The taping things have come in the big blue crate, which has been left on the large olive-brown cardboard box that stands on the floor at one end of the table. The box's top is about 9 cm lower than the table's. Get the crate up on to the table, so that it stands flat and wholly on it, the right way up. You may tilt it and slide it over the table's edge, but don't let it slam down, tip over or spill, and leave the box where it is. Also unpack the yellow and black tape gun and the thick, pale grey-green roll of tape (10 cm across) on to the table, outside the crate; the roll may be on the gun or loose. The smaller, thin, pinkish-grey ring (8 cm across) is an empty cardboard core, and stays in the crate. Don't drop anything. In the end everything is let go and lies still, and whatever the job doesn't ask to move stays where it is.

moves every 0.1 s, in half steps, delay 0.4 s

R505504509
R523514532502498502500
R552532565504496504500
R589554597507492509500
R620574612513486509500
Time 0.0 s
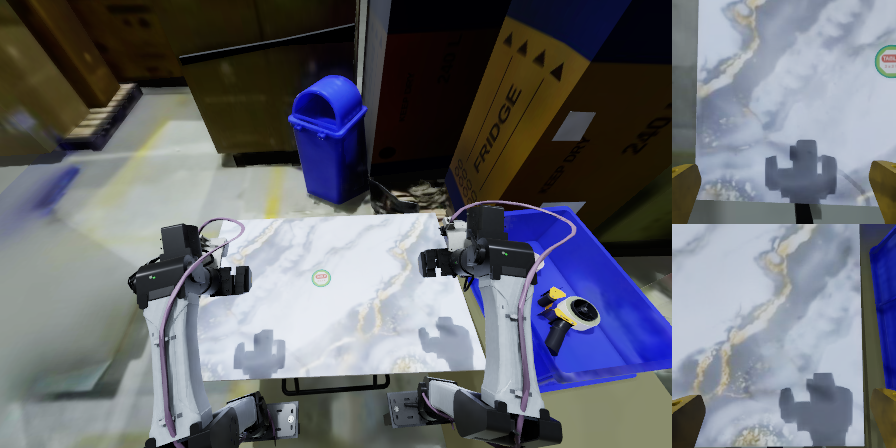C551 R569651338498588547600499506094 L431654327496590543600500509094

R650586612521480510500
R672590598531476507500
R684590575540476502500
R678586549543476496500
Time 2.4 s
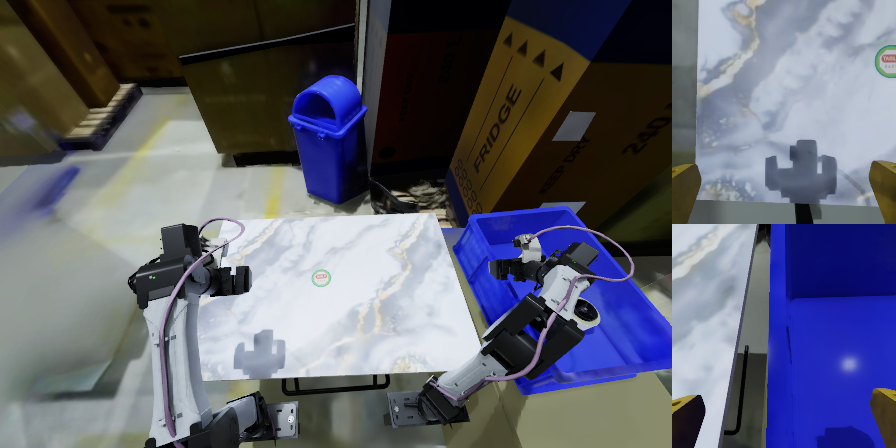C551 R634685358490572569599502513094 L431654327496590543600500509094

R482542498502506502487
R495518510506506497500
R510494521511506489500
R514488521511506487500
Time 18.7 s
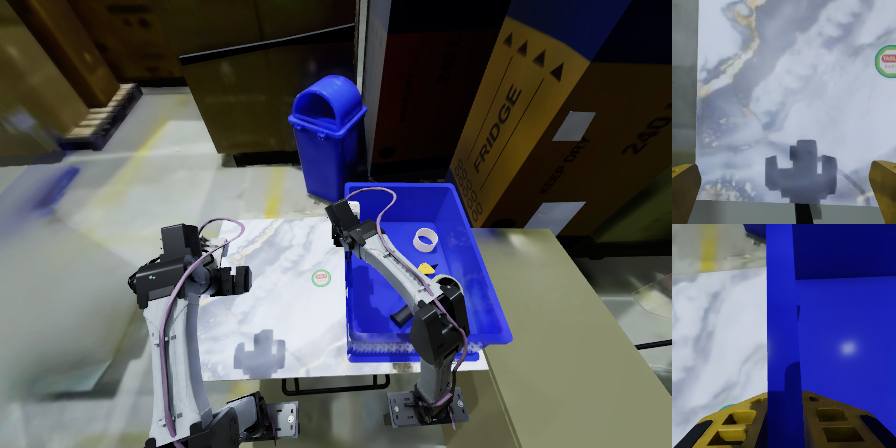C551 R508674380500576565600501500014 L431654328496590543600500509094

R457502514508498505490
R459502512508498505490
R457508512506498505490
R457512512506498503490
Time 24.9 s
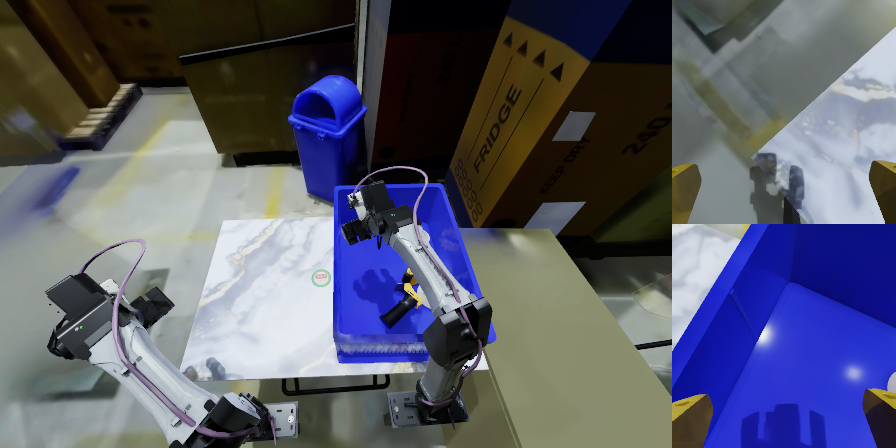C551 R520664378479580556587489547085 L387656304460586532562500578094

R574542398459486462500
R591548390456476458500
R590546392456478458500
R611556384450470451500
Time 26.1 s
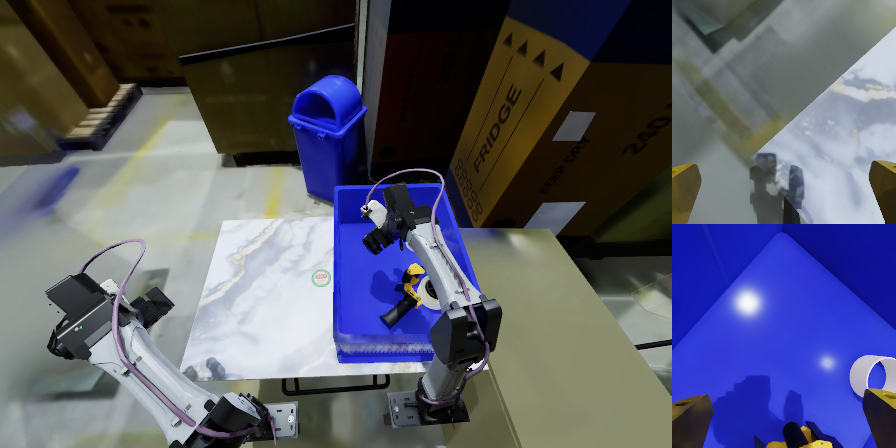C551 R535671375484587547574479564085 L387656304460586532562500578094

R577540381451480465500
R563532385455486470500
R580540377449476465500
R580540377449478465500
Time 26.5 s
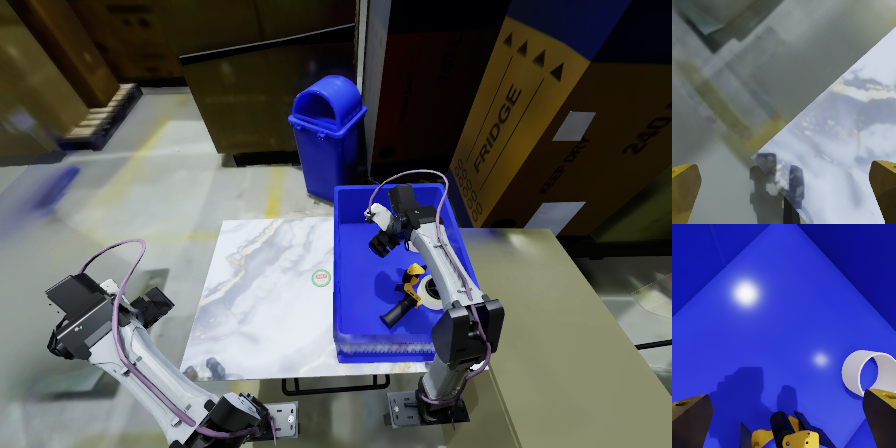C551 R540673374486589544568477570085 L387656304460586532562500578094

R574536378449480467500
R586540371445474463500
R578538373447476465500
R570536376449480467500
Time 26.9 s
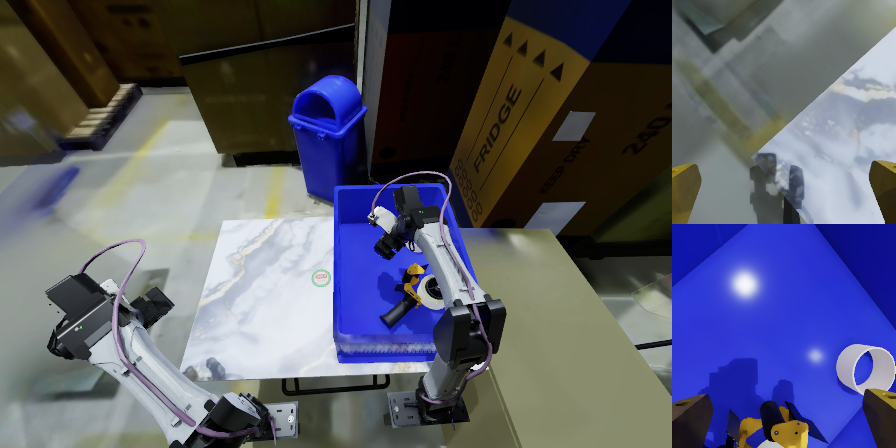C551 R544674373487590541563475574085 L387656304460586532562500578094

R559534379450484471500
R578540371445474465500
R578538373445478467500
R572534374447482469500
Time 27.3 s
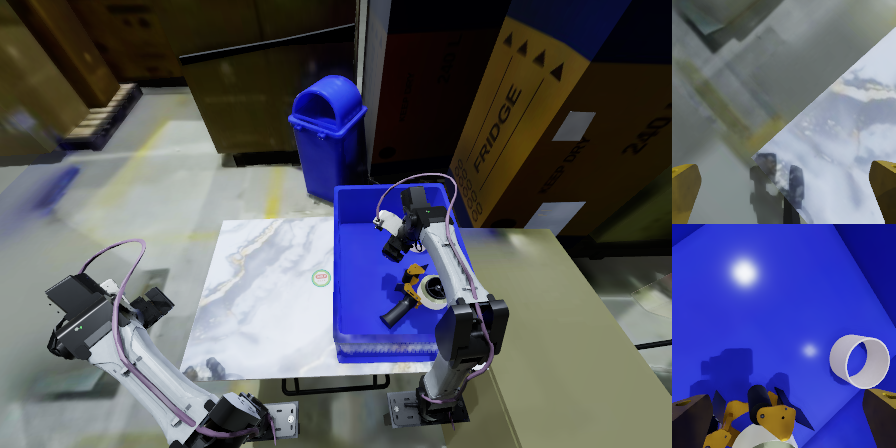C551 R548676371489592538557474578085 L387656304460586532562500578094

R583540367443474465500
R574538368443476467500
R568536370443478469500
R556528375446484471500
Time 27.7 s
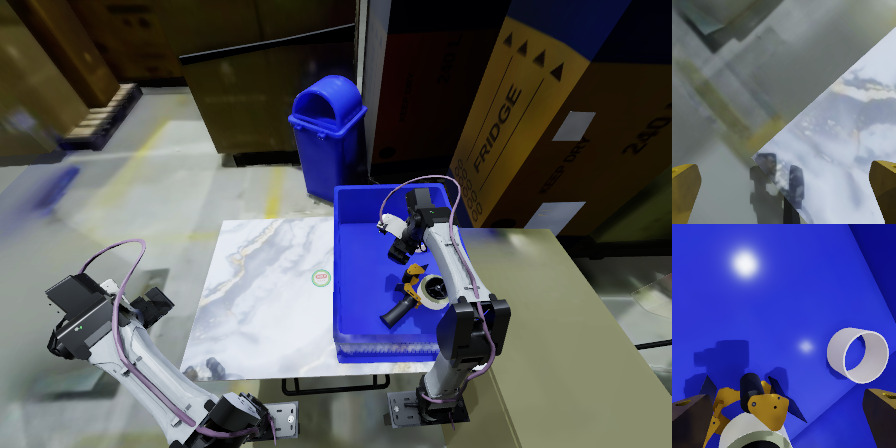C551 R553678370491593536552473581085 L387656304460586532562500578094

R573536366441474466500
R573536366441476468500
R567536368442480471500
R577540361437472466500
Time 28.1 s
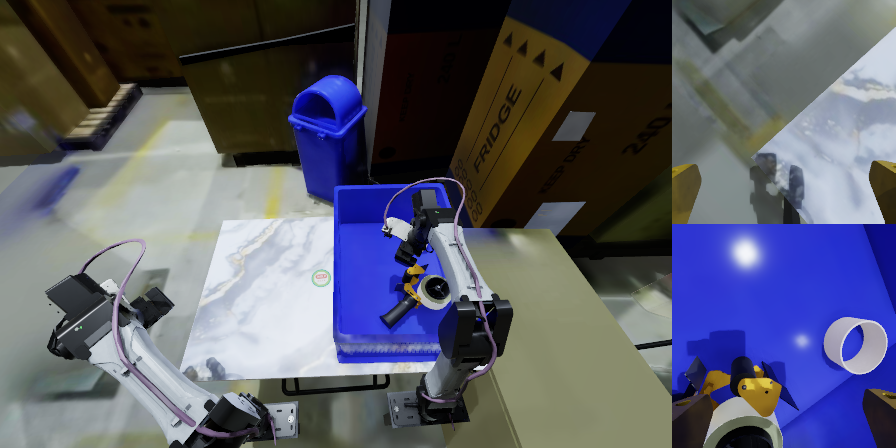C551 R557679369494594534546473585085 L387656304460586532562500578094

R569538364439474468500
R561532367440478472500
R548528370442484477500
R561536363438476472500
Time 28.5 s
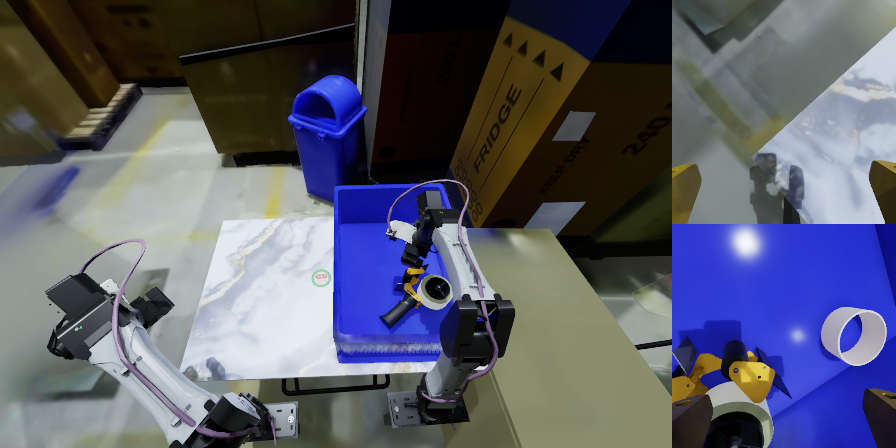C551 R561681368497595532540472587086 L387656304460586532562500578094

R559534363438478472500
R557532365438482474500
R561530365438478472500
R555528366438480476500
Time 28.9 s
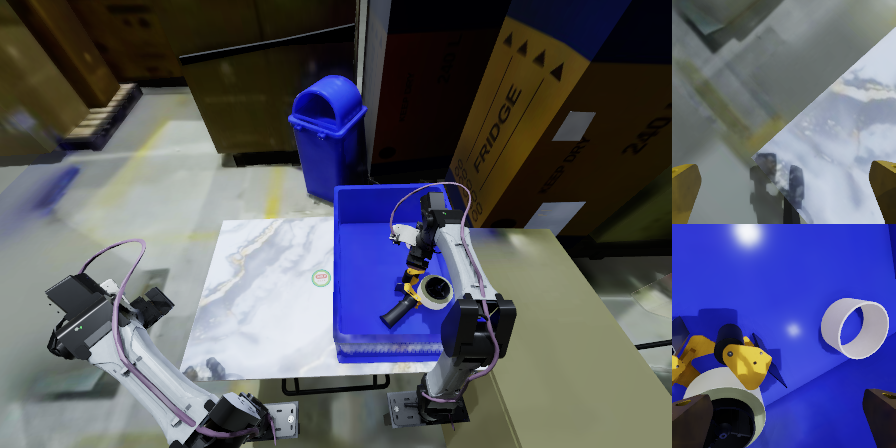C551 R565682367500595530532472590086 L387656304460586532562500578094

R549528366438482478500
R553530364436480476500
R547530364438480478500
R545530364438484478500
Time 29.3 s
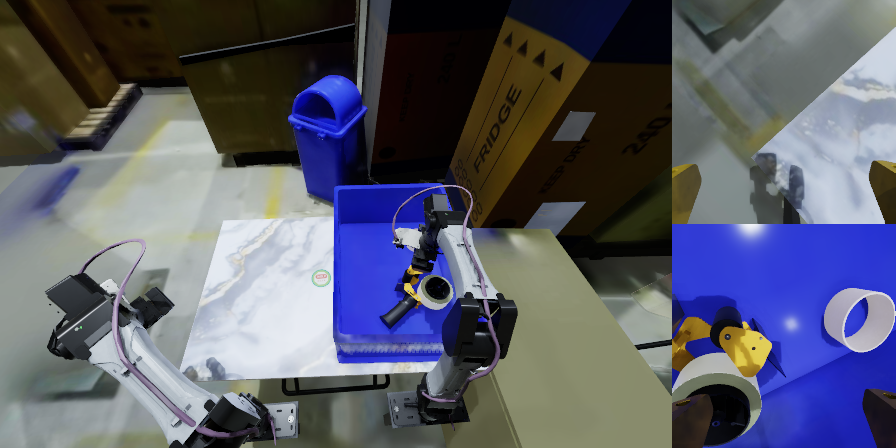C551 R569684366503596528527472592086 L387656304460586532562500578094

R538528367440486480500
R544526368438482480500
R551528364438480478500
R549526366438482478500
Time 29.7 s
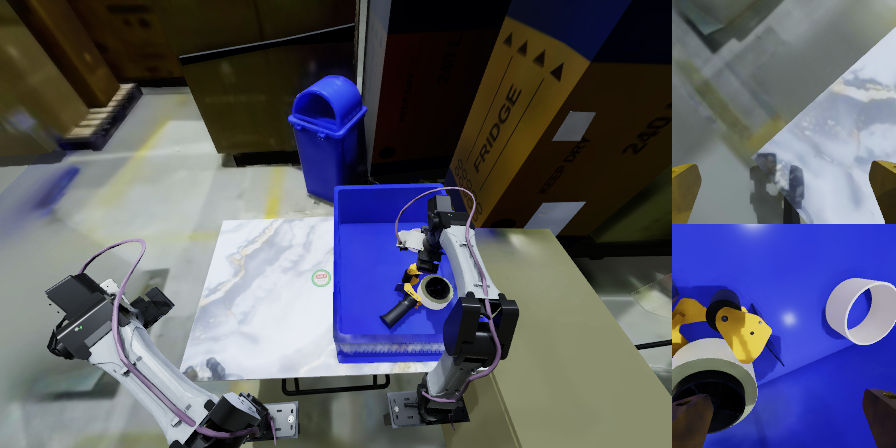C551 R572685365506596526523473594086 L387656304460586532562500578094

R547528366436480478500
R544524368438480480500
R547526366438480480500
R547528366436480480500
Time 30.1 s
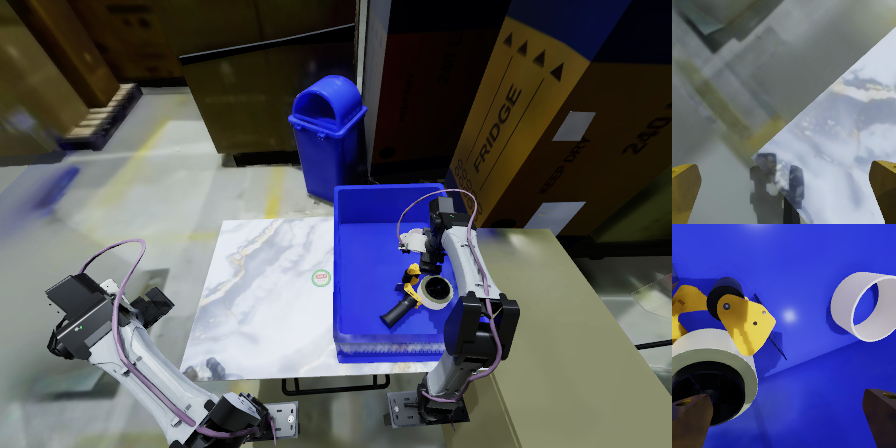C551 R574686364507597525520474595086 L387656304460586532562500578094

R545526366436480480500
R542524367438480480500
R538526367437482482500
R534524369437484484500
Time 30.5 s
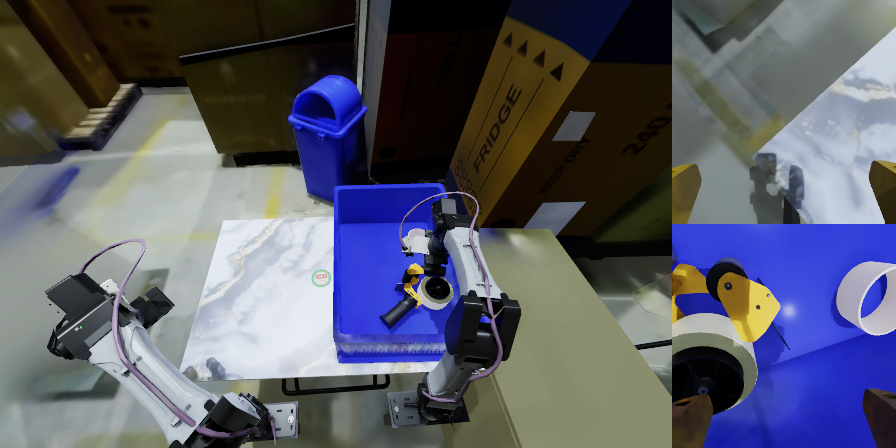C551 R577687363510597523515475596086 L387656304460586532562500578094

R528518370439486486500
R526516372441488486500
R526516372441490486500
R524516372441490486500
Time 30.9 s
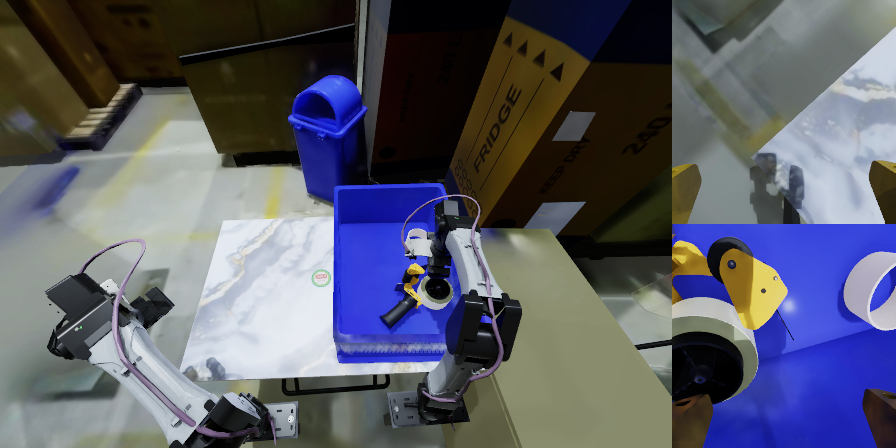C551 R579688362512597522511477597086 L387656304460586532562500578094

R519514377443490489500
R511510384446492493500
R502508394450494497500
R495506403456496500500
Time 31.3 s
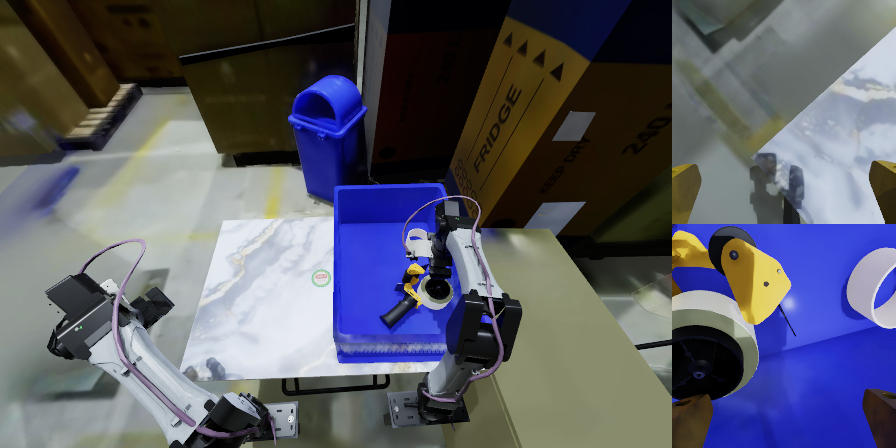C551 R581689361515597520509478597086 L387656304460586532562500578094

R490506413462498502500
R487504422465500505500
R488502435471500505500
R489498445475500506500
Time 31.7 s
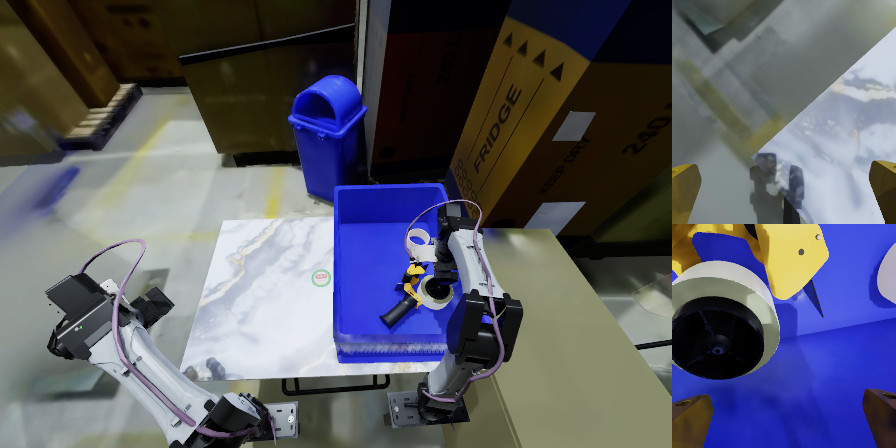C551 R584690356519597512505487599086 L387656304460586532562500578094

R490496453480500504500
R491496463484500504500
R492496473488500503500
R494498483494500503500
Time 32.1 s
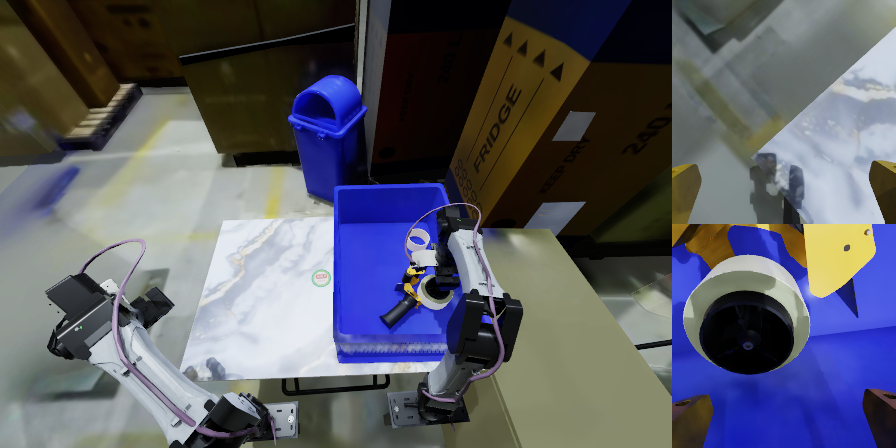C551 R584690352519598505505494600086 L387656304460586532562500578094

R497496492
hold
hold
hold
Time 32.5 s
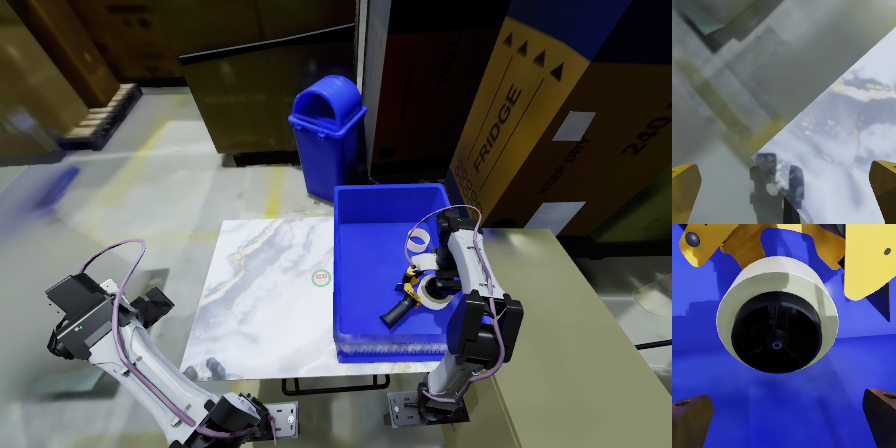C551 R583690347518598498505501600086 L387656304460586532562500578094

R500500504
R500502504
R500502504
R500502504
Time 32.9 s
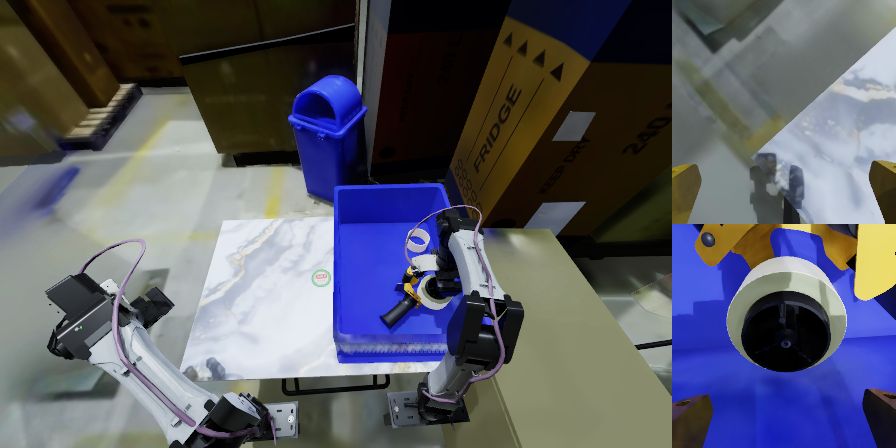C551 R583690346518598497505502600086 L387656304460586532562500578094

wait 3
R504528500
R506548499
R507556495
R504552498
R504544504
R502542502
R502536500
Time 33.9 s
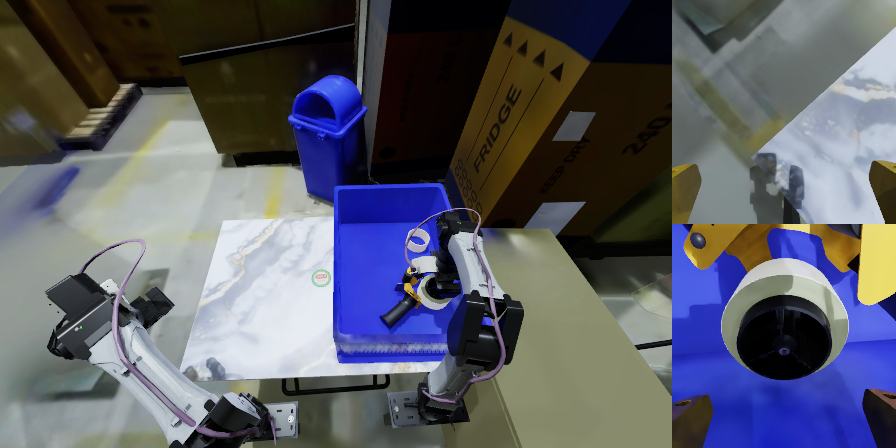C551 R584695345517598497505502600086 L387656304460586532562500578094

R500532500
R500530500
R498532498
R499532494
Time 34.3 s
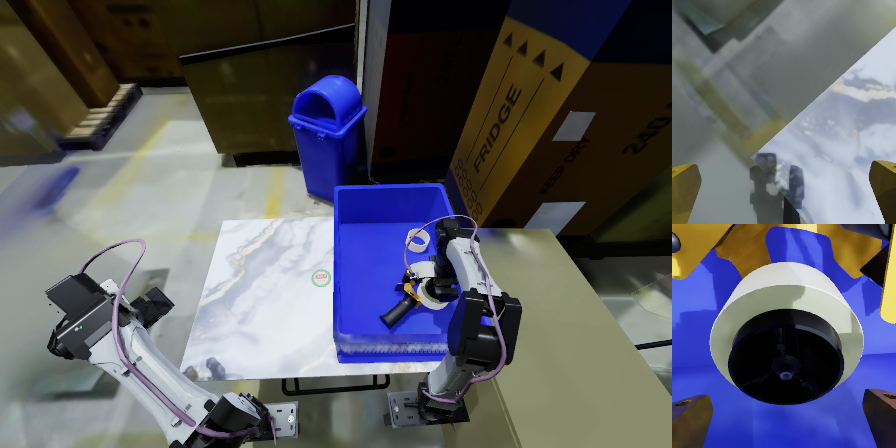C551 R584700346517598498505501600086 L387656304460586532562500578094

R499534494
R499532494
R499526494
R499524494494500499500
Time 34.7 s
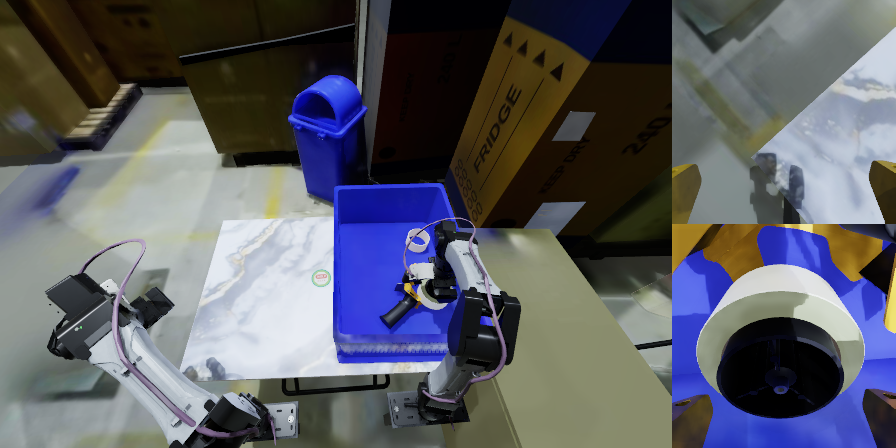C551 R584702346518598500505499600086 L387656304460586532562500578094

R499522492494500499500
R497522490492500501500
R497520490492500501500
R497520490492500501500
